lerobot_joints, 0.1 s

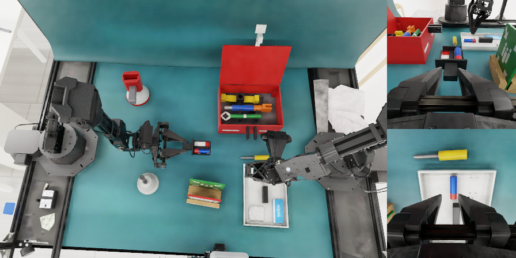R joints 20 -3 45 -12 51 120, -62 -215 62, 16 2 -99, -3 -100 -2, 27. L joints 3 28 59 2 -80 0, 14 53 71, 2 -99 -11, -100 -2 -1, 21. Camera -254 9 988, 34 2 -94, 5 -100 0
{"right_j1.pos": 19.7, "right_j2.pos": -3.2, "right_j3.pos": 44.8, "right_j4.pos": -11.6, "right_j5.pos": 51.1, "right_j6.pos": 119.8, "right_grip.pos": 43, "left_j1.pos": 2.8, "left_j2.pos": 27.6, "left_j3.pos": 59.1, "left_j4.pos": 2.1, "left_j5.pos": -80.1, "left_j6.pos": 0.0, "left_grip.pos": 34}

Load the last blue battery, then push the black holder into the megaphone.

{"right_j1.pos": 20.3, "right_j2.pos": -2.2, "right_j3.pos": 45.7, "right_j4.pos": -12.3, "right_j5.pos": 50.4, "right_j6.pos": 120.0, "right_grip.pos": 44, "left_j1.pos": 2.8, "left_j2.pos": 27.6, "left_j3.pos": 59.1, "left_j4.pos": 2.1, "left_j5.pos": -80.1, "left_j6.pos": 0.0, "left_grip.pos": 9}
